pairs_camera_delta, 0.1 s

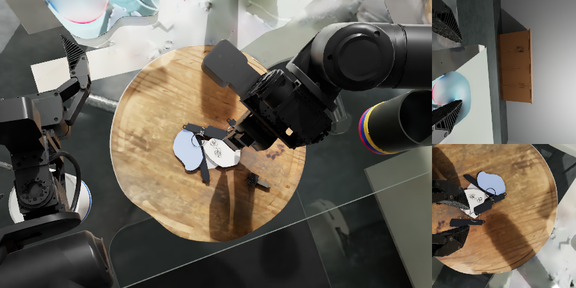R 44 -30 803, -22 6 97, 65 -74 19, 32. L -271 -159 640, -24 -91 33, 97 -19 18, 95. Camera 867, 15 -12 -98

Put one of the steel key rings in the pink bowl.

R: position x=-4 y=+1 z=+20 rotation rx=-2.8 ry=-4.6 rz=-0.5 grip=-1
